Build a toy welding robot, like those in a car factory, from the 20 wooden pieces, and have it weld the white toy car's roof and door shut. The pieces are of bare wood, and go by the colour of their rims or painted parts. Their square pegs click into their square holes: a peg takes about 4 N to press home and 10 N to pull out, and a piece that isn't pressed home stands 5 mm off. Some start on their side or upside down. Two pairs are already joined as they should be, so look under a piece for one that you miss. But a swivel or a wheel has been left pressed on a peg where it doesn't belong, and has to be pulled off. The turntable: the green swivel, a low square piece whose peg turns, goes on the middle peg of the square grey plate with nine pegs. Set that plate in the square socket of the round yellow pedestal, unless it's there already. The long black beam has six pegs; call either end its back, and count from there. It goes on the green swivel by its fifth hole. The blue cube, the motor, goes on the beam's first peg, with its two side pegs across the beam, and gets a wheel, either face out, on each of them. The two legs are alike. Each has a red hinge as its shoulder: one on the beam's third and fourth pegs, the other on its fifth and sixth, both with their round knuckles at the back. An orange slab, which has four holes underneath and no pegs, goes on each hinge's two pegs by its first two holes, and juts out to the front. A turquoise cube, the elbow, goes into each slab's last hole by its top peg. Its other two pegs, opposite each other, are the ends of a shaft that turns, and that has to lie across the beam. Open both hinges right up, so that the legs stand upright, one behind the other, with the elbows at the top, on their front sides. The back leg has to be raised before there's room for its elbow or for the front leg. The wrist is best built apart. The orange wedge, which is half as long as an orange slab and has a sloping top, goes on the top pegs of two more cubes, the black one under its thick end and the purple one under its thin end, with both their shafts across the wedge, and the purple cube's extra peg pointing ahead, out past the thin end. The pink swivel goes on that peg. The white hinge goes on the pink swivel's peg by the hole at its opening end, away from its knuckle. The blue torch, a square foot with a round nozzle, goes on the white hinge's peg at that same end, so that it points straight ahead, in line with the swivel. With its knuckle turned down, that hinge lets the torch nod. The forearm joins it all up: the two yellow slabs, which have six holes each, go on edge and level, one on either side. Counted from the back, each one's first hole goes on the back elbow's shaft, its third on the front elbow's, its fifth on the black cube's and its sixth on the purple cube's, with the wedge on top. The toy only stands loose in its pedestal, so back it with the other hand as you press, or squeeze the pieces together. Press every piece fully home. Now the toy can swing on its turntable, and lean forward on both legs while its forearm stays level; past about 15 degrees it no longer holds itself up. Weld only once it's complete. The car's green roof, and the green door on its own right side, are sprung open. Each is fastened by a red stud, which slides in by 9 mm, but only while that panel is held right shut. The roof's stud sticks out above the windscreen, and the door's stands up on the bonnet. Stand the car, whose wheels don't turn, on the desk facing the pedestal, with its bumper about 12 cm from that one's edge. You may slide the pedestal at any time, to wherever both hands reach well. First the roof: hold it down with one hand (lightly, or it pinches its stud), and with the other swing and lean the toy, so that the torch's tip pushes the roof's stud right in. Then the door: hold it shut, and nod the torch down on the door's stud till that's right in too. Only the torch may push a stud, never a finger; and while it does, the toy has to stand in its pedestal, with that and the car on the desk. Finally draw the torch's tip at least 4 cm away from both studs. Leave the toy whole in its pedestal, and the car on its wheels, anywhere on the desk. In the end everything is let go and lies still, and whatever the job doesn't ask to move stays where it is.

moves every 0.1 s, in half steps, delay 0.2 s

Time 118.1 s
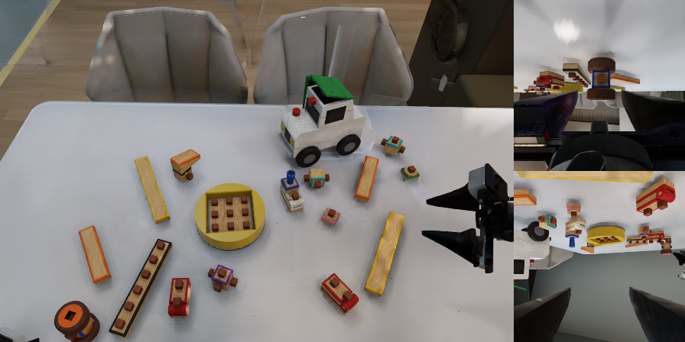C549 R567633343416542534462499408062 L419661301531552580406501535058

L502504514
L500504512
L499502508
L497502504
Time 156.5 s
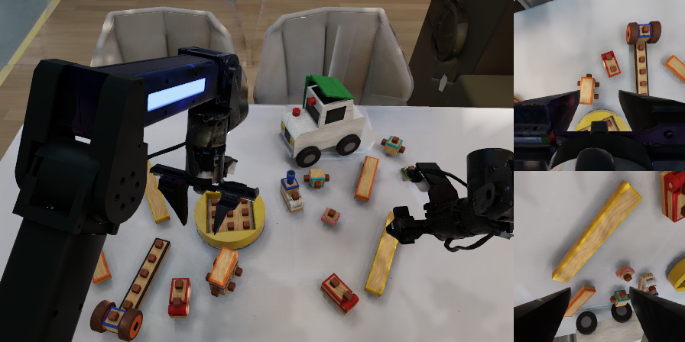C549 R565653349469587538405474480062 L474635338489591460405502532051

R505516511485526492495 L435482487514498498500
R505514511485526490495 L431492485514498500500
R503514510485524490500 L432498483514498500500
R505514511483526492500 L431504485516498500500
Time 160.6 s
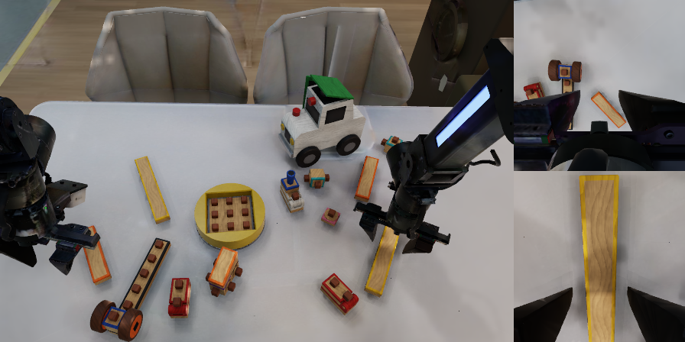C549 R565674352500600500412500547057 L421635321490598483403494522051

R501500504500500502460
R501498504500500502460
R500500502500498502469
R500500502500498502469
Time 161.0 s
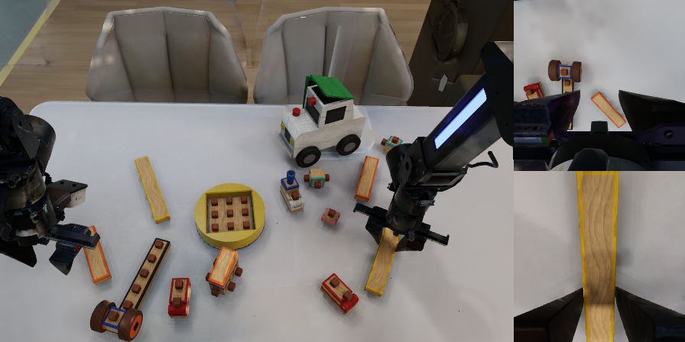C549 R565676352500600500412500547031 L421635321490598483403494522051

R500498502500500502469
hold
hold
hold
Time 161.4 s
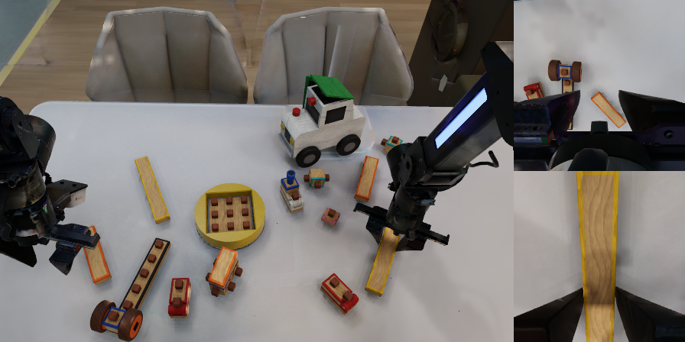C549 R565675353500600500412500547031 L421635321490598483403494522051

hold
R500484500 L514496504500498498500
R498466500 L525492507498496498500
R486452500499502506490 L537488511495486489500
R474452501498504514490 L543488512491476479500
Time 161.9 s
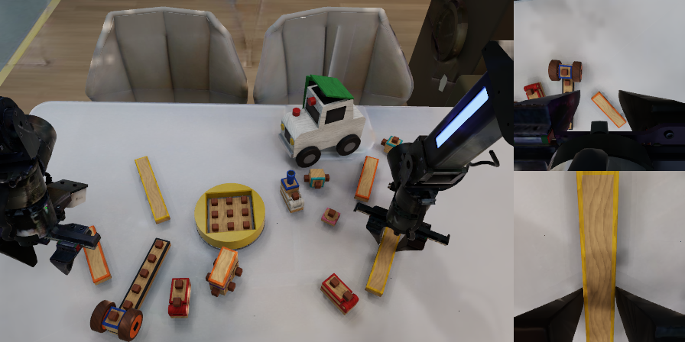C549 R565675352500600500412500547031 L421635321490598483403494521051

R456458496495510526490 L549486509488470472500
R448460499494514533490 L556484507486468470500
R441462500493516537490 L556482507486466470500
R441464500491516539490 L554484507484466470500
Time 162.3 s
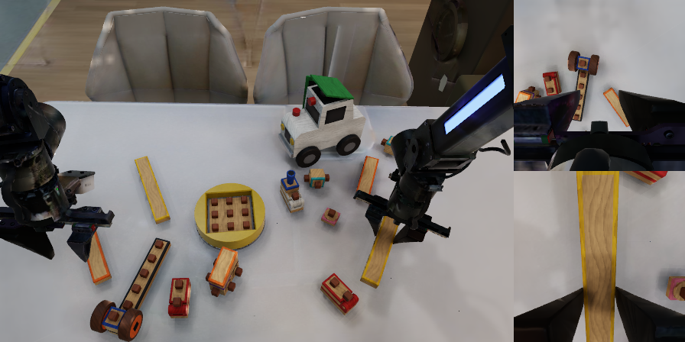C549 R561667352492600498413494549031 L428632323502598479401504511051

R436466499490518541490 L553482509484466472500
R431466501490518541490 L553482509486466472500
R431466503490518541490 L555480509486466470500
R431468503493516539490 L555480511486466470500
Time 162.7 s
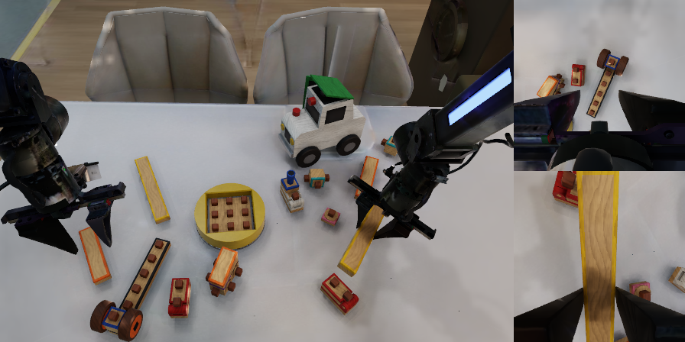C549 R549661352465593495423474559031 L439629326526593474404523487051

R433470501492516541490 L553480511484468470500
R434472499490516541490 L551480513484468470500
R432474499490516541490 L553480513484466470500
R430476499490516541490 L553480513484466470500
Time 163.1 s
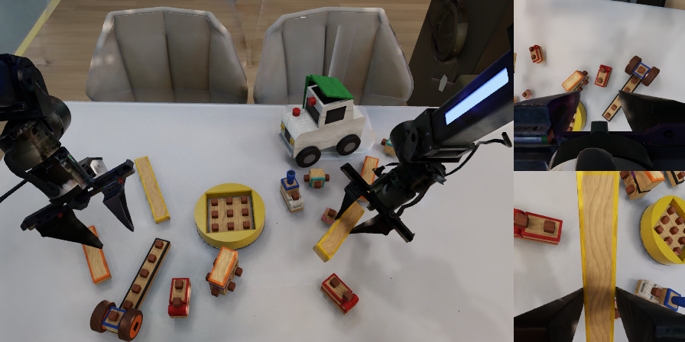C549 R537655353442581496438460568031 L448625329547584474414538466051

R429474501490516543490 L552480515486466470500
R429472503490516543490 L554480515486466470500
R429470503490516543490 L552482517486466470500
R431470503492516543490 L552484517486468470500
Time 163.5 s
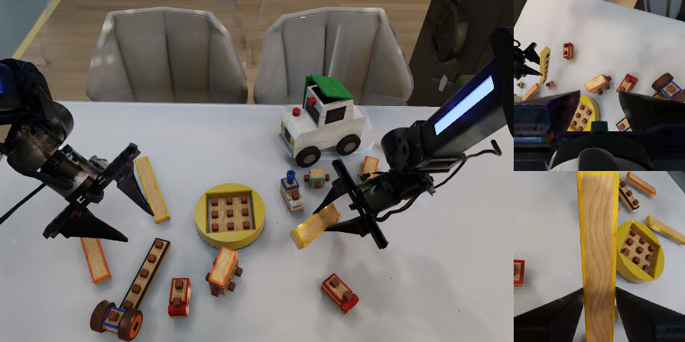C549 R525652353423564498457451576031 L457622332566572480431548446051

R433472503492516543490 L554482517486468470500
R433472505492516543490 L556482518486468470500
R431468505492516543490 L556480520486466470500
R428464507492514543490 L552482521486466470500
